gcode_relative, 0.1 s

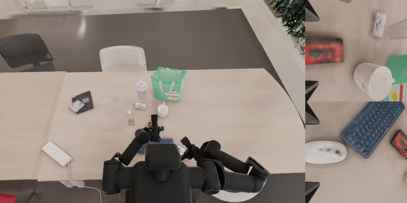R 241 -204 63, 32 28 -91, 66 -75 0, 107. L 436 20 60, 58 2 -82, 3 -100 0, 107. Camera -124 45 1414, 51 -1 -86, 0 -100 1

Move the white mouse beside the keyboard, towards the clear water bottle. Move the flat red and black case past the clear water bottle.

T1 G91 G1 X-0.1 Y1.5 Z-6.5 A0.0 B0.0 C0.5 S106.6
T2 G91 G1 X2.0 Y0.5 Z-6.5 A0.0 B0.0 C0.0 S106.4
